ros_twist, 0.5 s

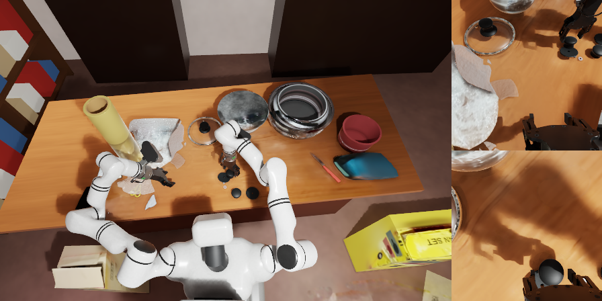R 412 -52 47, 0 0 -100, -64 -77 0, 61. L 359 221 102, 24 -35 -90, -82 -58 0, 61. Camera -109 -41 1102, 51 1 -86, -3 -100 -2

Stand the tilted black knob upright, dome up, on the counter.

right_twist: {linear: {x: -0.001, y: -0.002, z: -0.028}, angular: {x: 0.00, y: 0.00, z: 0.00}}
right_gripper: {position: 0.022}
left_twist: {linear: {x: 0.000, y: 0.000, z: 0.000}, angular: {x: 0.00, y: 0.00, z: 0.00}}
left_gripper: {position: 0.062}
